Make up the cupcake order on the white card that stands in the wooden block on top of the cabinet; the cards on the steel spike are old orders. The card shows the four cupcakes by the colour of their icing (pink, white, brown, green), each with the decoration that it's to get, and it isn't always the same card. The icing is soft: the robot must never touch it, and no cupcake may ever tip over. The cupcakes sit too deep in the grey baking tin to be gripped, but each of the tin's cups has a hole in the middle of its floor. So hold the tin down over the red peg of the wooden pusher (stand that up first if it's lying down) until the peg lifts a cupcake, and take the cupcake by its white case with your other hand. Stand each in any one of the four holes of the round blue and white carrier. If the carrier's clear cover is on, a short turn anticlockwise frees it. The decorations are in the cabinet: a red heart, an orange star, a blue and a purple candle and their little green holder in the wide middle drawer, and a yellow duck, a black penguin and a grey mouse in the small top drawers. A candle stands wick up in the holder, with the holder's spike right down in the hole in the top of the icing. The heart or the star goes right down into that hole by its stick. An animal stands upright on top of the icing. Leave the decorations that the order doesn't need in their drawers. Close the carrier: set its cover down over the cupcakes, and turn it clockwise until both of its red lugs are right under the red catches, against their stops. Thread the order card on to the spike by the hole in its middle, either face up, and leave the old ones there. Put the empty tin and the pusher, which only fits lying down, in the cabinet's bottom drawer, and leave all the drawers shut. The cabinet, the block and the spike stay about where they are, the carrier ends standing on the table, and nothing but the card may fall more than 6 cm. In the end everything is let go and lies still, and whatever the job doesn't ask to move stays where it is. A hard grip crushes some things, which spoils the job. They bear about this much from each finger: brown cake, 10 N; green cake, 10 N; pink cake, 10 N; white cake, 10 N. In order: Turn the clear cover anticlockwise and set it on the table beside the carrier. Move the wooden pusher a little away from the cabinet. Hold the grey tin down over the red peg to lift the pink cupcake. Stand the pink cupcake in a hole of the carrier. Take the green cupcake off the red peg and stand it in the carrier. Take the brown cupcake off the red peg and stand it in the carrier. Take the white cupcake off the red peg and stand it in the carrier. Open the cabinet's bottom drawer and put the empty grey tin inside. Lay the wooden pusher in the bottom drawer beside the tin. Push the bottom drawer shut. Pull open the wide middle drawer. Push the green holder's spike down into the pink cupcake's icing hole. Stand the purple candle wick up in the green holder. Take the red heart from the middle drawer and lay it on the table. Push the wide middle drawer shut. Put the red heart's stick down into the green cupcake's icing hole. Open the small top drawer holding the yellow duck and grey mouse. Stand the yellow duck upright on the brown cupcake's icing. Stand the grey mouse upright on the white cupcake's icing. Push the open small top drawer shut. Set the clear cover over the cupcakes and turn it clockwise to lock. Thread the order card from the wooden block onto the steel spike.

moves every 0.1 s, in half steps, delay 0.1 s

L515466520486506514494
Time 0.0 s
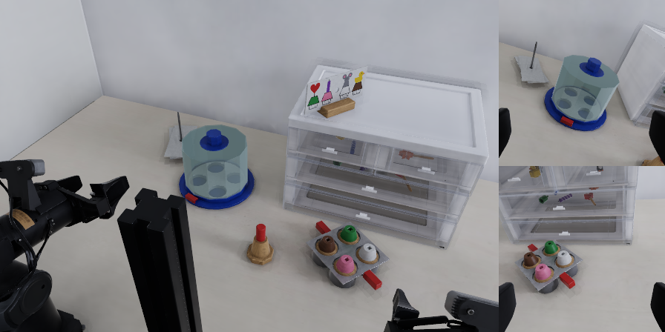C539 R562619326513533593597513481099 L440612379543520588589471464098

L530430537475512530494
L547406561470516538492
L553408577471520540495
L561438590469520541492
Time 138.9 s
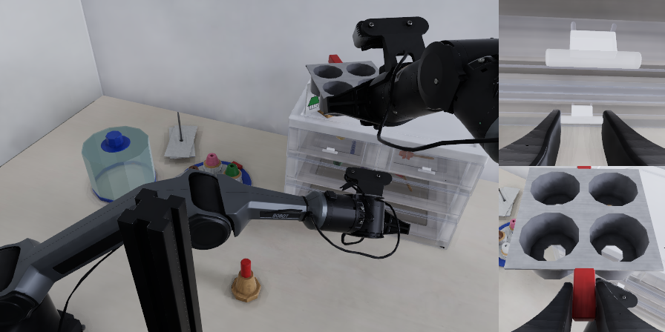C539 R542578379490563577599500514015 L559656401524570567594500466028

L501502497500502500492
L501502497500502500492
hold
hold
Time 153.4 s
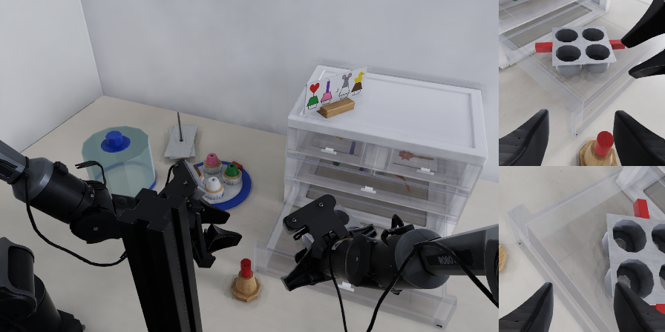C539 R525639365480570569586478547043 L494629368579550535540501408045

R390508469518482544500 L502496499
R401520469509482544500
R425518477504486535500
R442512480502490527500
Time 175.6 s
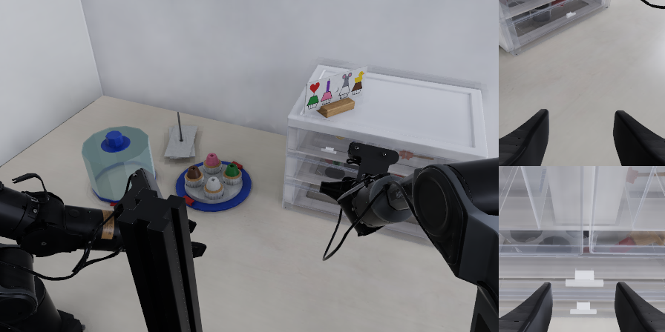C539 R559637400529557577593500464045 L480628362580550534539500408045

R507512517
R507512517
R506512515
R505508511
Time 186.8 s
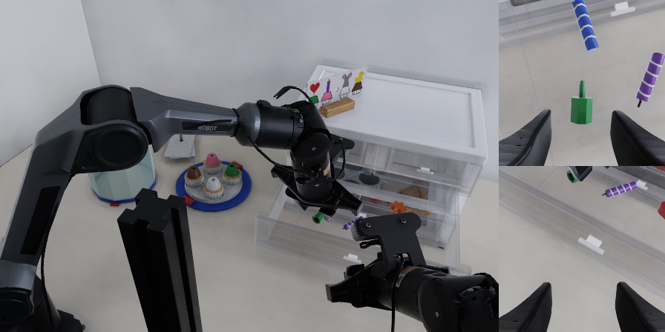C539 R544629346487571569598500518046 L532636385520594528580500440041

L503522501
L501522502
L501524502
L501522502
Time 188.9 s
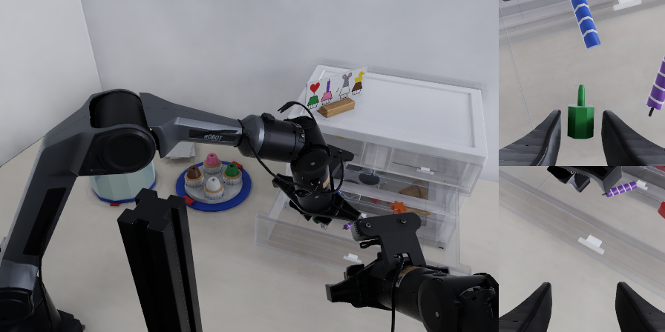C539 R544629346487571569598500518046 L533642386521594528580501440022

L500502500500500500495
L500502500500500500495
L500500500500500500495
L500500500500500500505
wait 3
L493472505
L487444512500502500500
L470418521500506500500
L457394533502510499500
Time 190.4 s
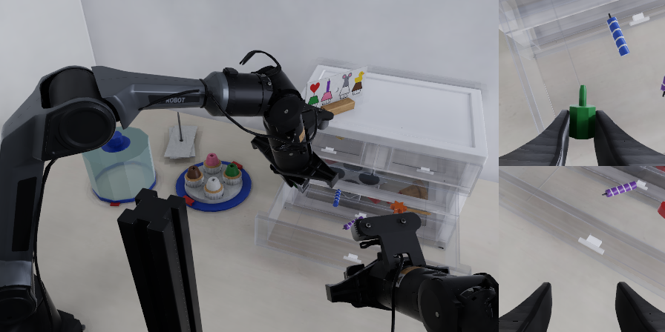C539 R544629346487571569598500518046 L521624392523594527575500434016

L392488505499512503500
L406518504500510500500
L425560501501510497500
L440588501503510497500
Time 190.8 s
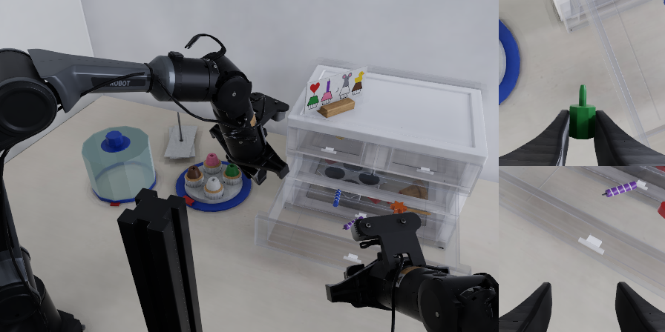C539 R544629346487571569598500518046 L502624394522595524572501430017

L446604501504508494500
L449608502504508494500
L452604505504506494500
L455602506504506494500
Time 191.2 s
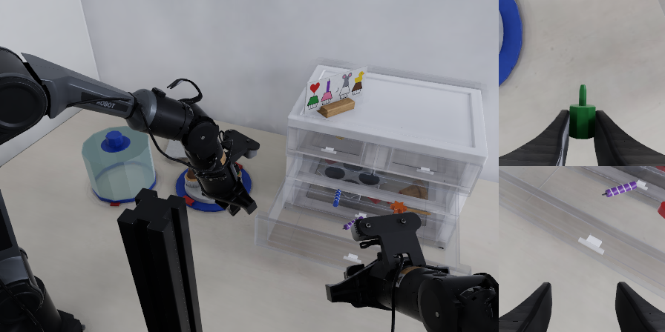C539 R544629346487571569598500518046 L491643393523595522569501427017

L466594506503506497500
L474582504503504497500
L490558506503502497500
L496540506505502496500
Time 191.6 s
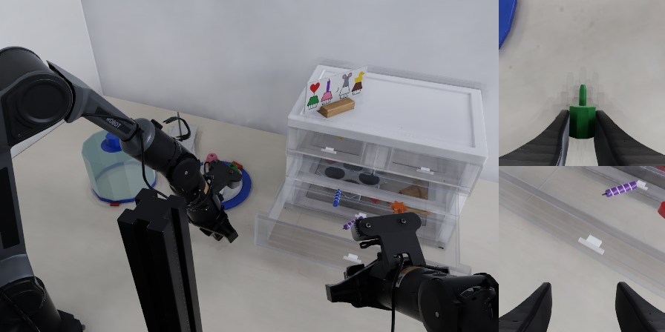C539 R544629346487571569598500518046 L484659392524595522567500426017

L502522506
L502512506
L502504506
L502500504
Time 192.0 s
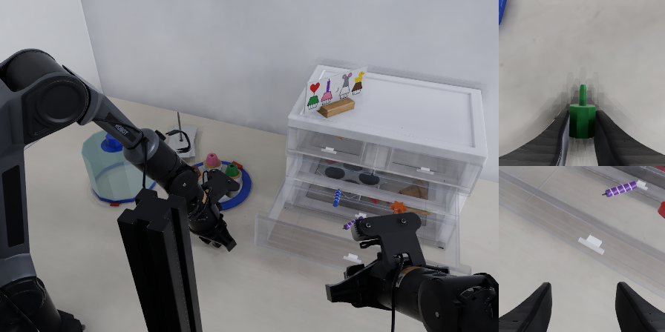C539 R544629346487571569598500518046 L484664393525594523567500425017

hold
hold
L499498503500500500516
L499500503500500500516
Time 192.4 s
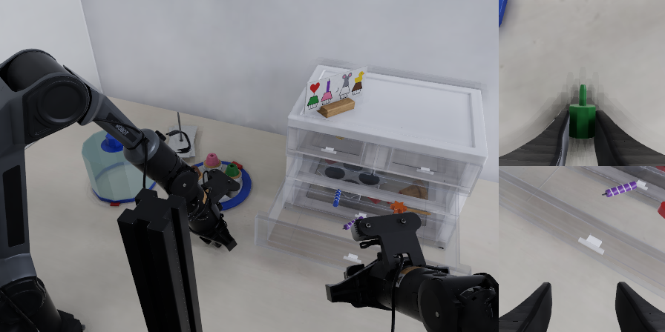C539 R544629346487571569598500518046 L484664393525594523566500425019

L500500500500500500510
hold
hold
hold
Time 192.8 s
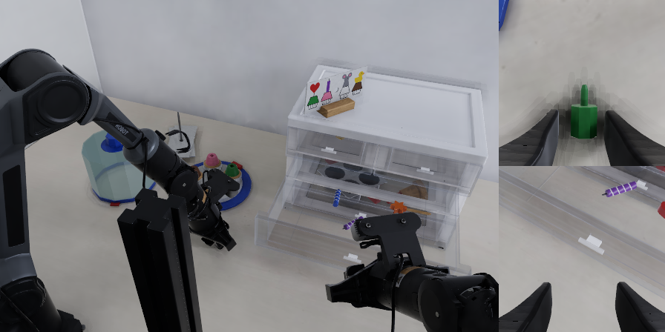C539 R544629346487571569598500518046 L484664393525594523566501425031

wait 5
L501480502
L502460504501500497500
L501448502510500487500
L500444500518500480500
L494458496525500472507
L491470493529500466507
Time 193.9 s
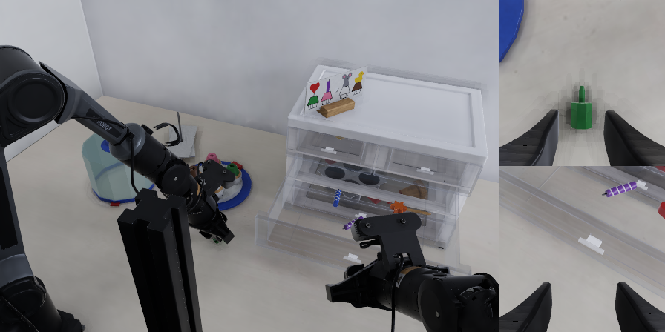C539 R544629346487571569598500518046 L484657393532590528567500425033

L494478496526502470505
L500480500522502476500
L505482502514502486500
L506486504508502492500
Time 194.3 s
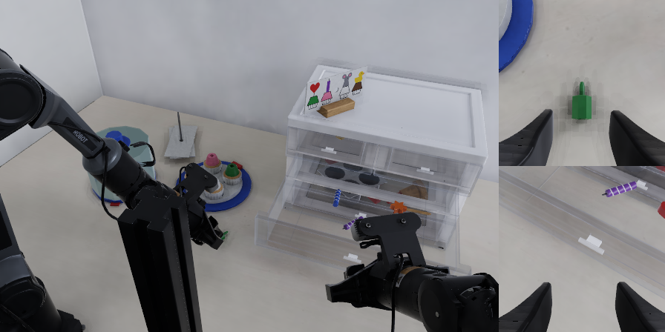C539 R544629346487571569598500518046 L482655391544581539567500425039

L504490505505500496500
L503492503
L503494501
L501496502
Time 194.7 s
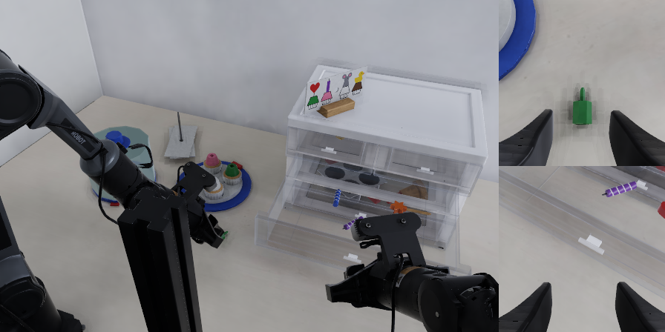C539 R544629346487571569598500518046 L483654392546579541567500426039

hold
hold
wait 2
L500506500
L503510501
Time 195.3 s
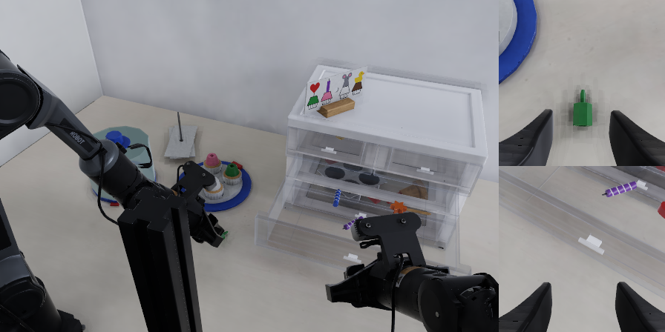C539 R544629346487571569598500518046 L483653392546579541567500426039

L503516501
L503522501
L503524501
L502522499
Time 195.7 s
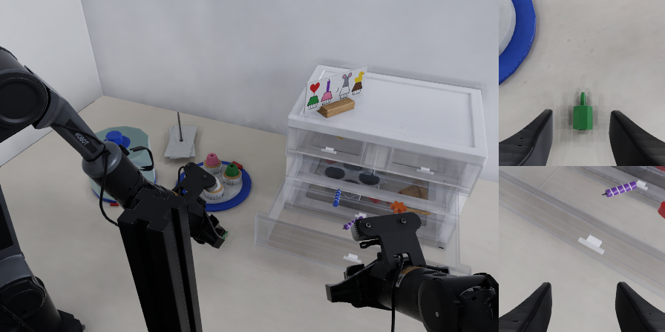C539 R544629346487571569598500518046 L483655393547578542567500426039

L503522501
L503522501
L504520498498502501500
L504520500
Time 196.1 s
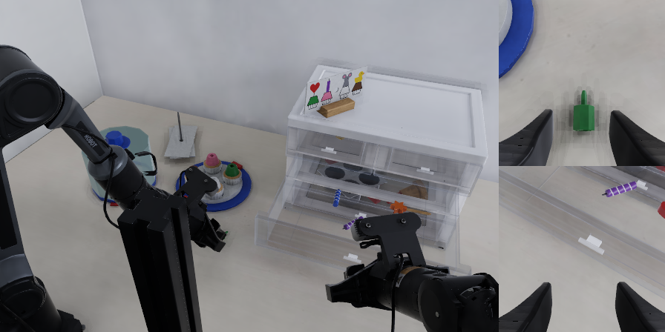C539 R544629346487571569598500518046 L484657393546578542567500426039

L504522500
L504520500
L505520502
L505520502
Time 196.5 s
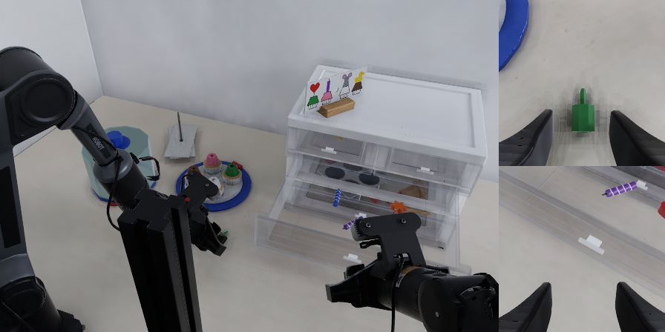C539 R544629346487571569598500518046 L484660393547578541566501425039

L505516502
L505516502
L505516502
L505516502
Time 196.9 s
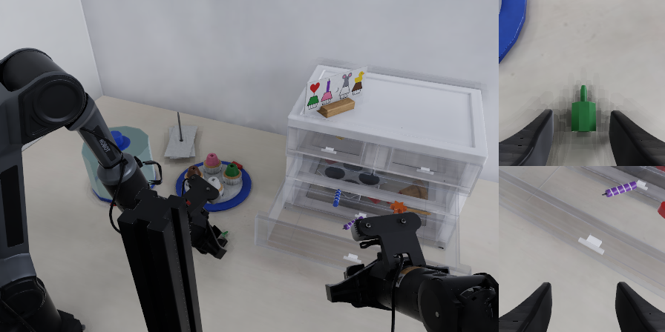C539 R544629346487571569598500518046 L484662393546578541566500425039

L503514503
L503512503
L503510503
L500500500
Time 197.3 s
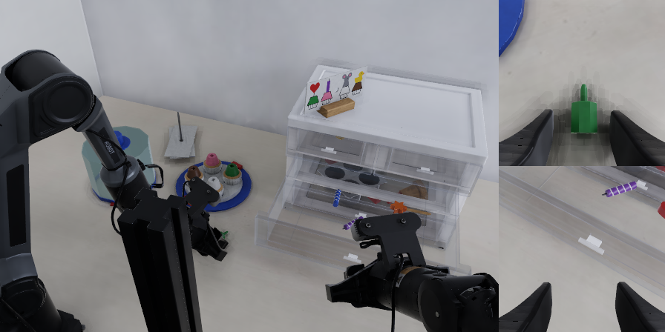C539 R544629346487571569598500518046 L484664393547578541566500425039

L500500500500500500500
hold
hold
L500502500500500500472
L499502498500500500472
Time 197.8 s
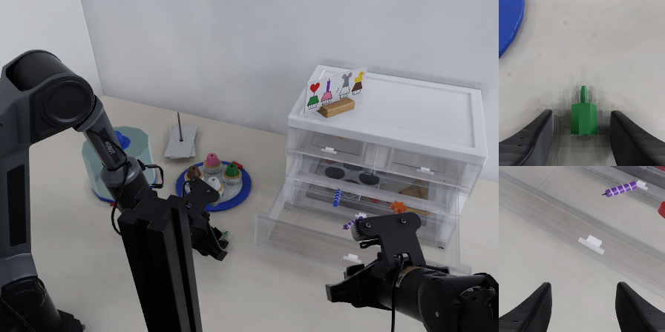C539 R544629346487571569598500518046 L484664393547578542566500425033

L499502498500500500485
L500502500498500501495
L500502500498500501495
L500502500500500500495
L500502500500500500505
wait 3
L497474499
L496446495
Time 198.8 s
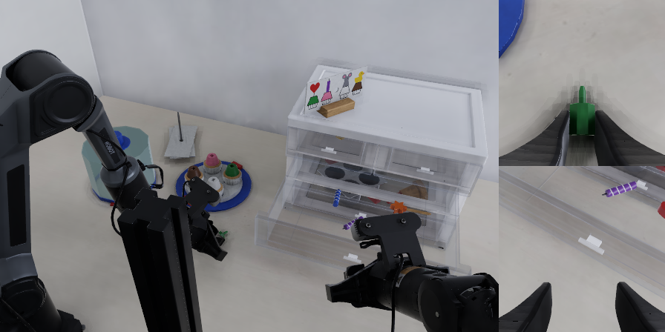C539 R544629346487571569598500518046 L484663393547578542566500425017

L493430503501506508500
L489432511502512516500
L491448530506524530500
L492456544510532539500
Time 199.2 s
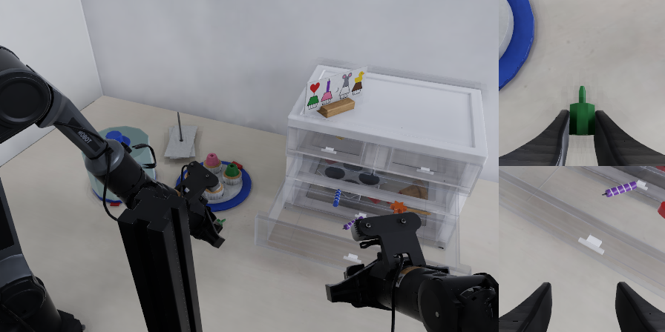C539 R544629346487571569598500518046 L484654394545579540563504422017

L492466555515540548500
L491470558517544551500
L493474557516548554500
L494478554515546557500
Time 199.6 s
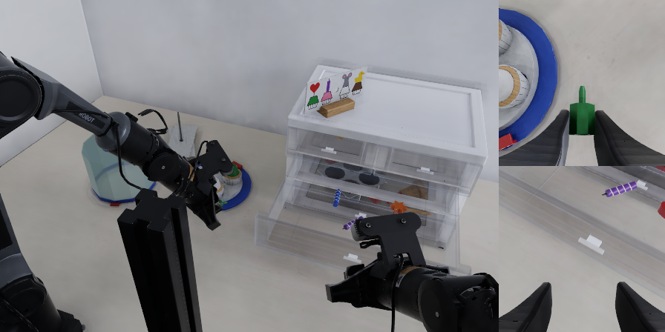C539 R544629346487571569598500518046 L484648403534586539540524412017

L494478554517548562500
L495476556518550564500
L495474556518552566500
L496472554518554566500
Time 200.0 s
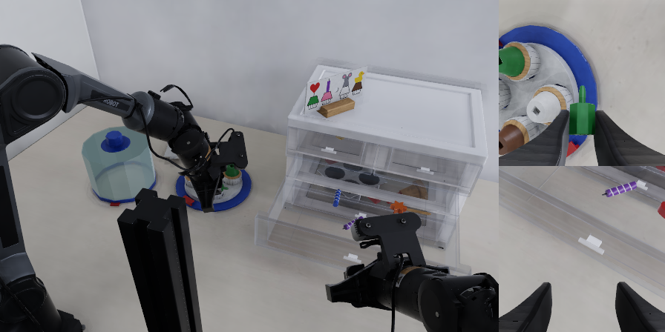C539 R544629346487571569598500518046 L483645413516590540506540408017

L496470554518552566500
L497468555518552566500
L497470555518552566500
L496468558518552566500
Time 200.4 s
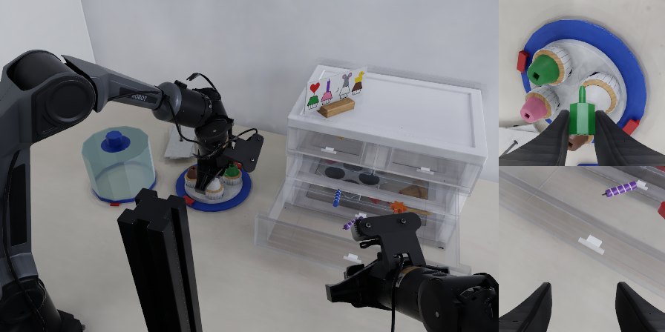C539 R544629346487571569598500518046 L484641423498588548463544418017

L492472560520552565500
L489474563520550565500
L486478566520550565500
L485480569520550565500
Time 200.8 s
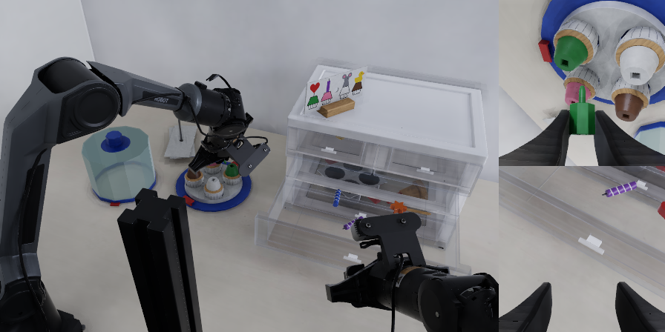C539 R544629346487571569598500518046 L484638433486579559428532439017

L484484565520548563500
L481486564518544560500
L481492553515534546500
L480500547512524534500
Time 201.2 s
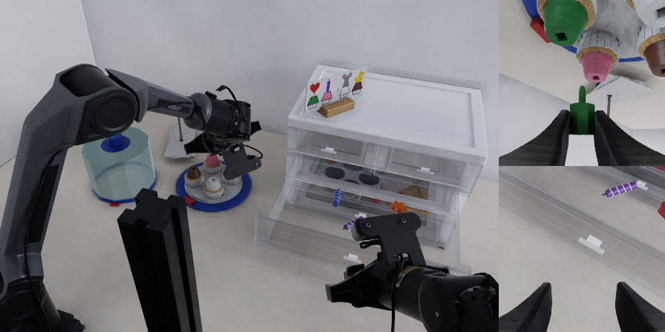C539 R544629346487571569598500518046 L482638443480568571407510465017

L487506531510514520500
L488512518506506510500
L490510508502502506500
L491506504
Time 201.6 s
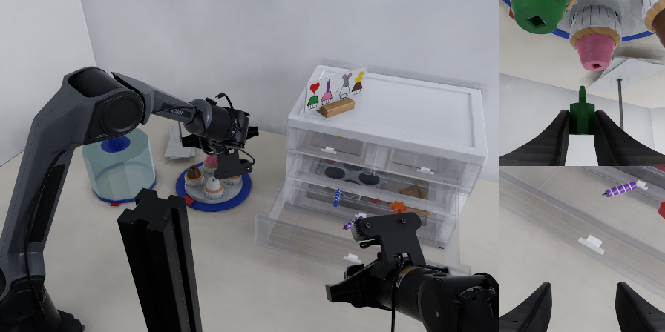C539 R544629346487571569598500518046 L481639447480562575403501474017

L493502503
L492498501
L492498501
L492498501
L492496501
L494496500
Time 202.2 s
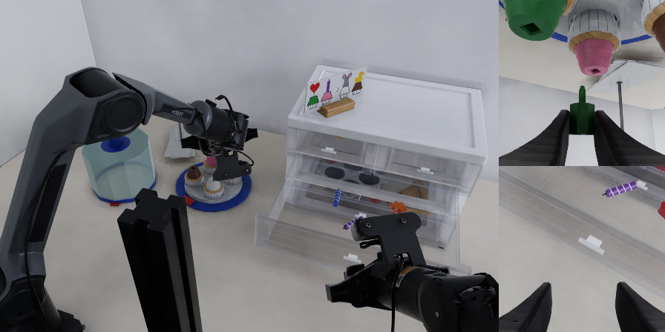C539 R544629346487571569598500518046 L481640448480563575403500474017

L496498500
L496496502
L496496502
L496496502
L497498499
L498498501
hold
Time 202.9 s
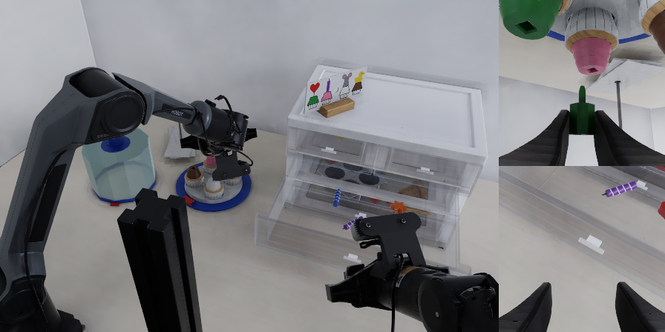C539 R544629346487571569598500518046 L480640448479562575403500474017

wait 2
L498504501
L496510502
L494510502
L492516501
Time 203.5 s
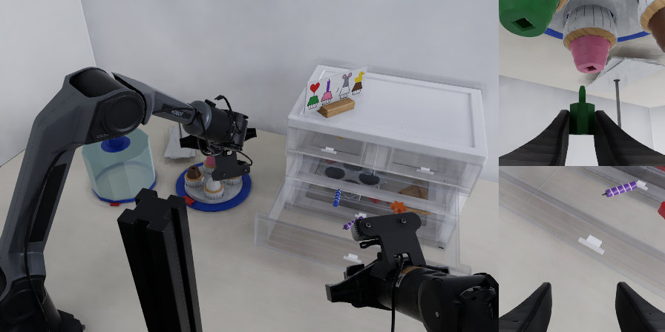C539 R544629346487571569598500518046 L479640448479562576404500474017

L492520501
L496518500
L499518498
L504514498
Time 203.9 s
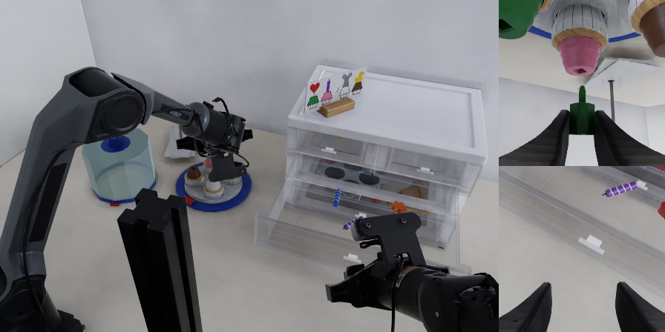C539 R544629346487571569598500518046 L477641448478561576404499472017

L506512498
L506512498
L506512498
L504510498
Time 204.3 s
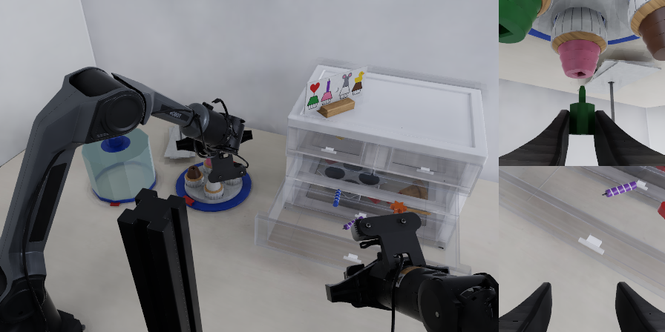C539 R544629346487571569598500518046 L477642448478561576404499473017

L504506498
hold
hold
hold
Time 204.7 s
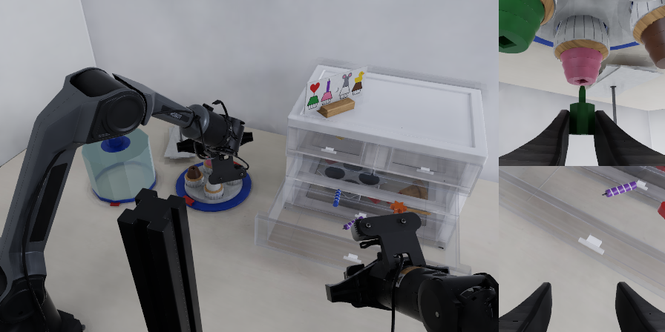C539 R544629346487571569598500518046 L478643448479562576404500474017

hold
L501504502
L501508502
L501510502
L501510502
L501512502
L500514500
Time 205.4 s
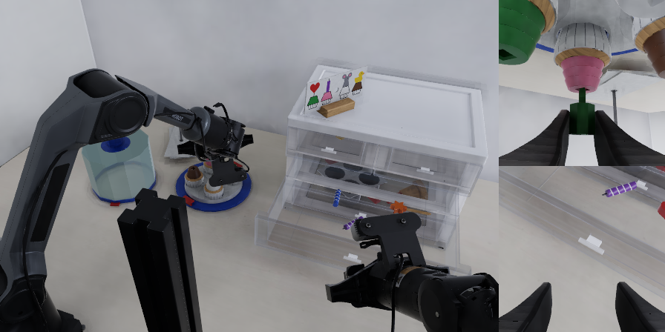C539 R544629346487571569598500518046 L478645448479562576404500474017

L500514500
L500514500
L500510500
L500508500
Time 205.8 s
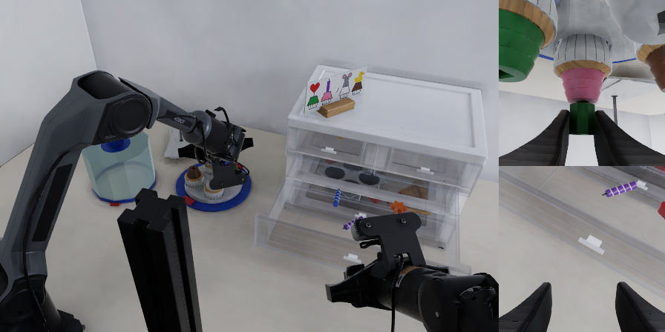C539 R544629346487571569598500518046 L478647448479562576404500474017

L500504500
hold
hold
hold
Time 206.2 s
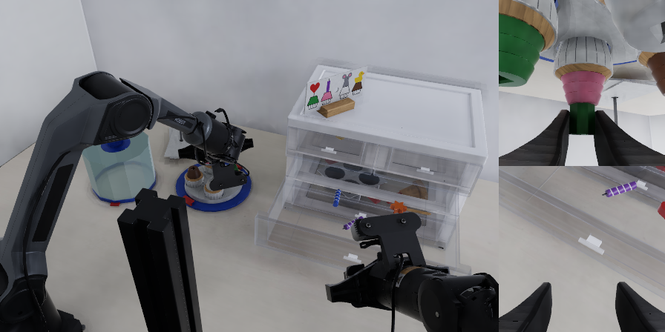C539 R544629346487571569598500518046 L478647448479562576404500474017

L500502500500500500517
L500502500500500500517
L500502500500500500510
hold
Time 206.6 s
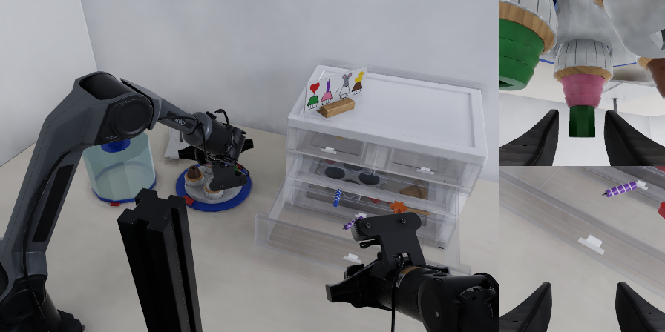C539 R544629346487571569598500518046 L478648448479562576404500474032

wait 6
L504478483
L510458468
L513436453499498498500
L517420446501498497500
